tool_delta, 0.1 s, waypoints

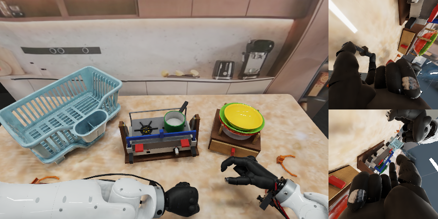R 182 544 248, -98 1 -17, 17 -5 -98, 20, tips -2 -137 182, -5 -162 183, -10 -140 106, 3 -137 95, 18 -130 87. L 57 638 200, 3 99 17, 98 -7 19, 47, tips -15 125 186, -10 184 183, -15 141 92, 4 140 85, 17 139 82. Camera 692, -1 71 70, 100 1 0

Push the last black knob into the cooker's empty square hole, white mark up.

R499499500500500500505t501500500i500501500 L501500499500500500454t499500500i499501500
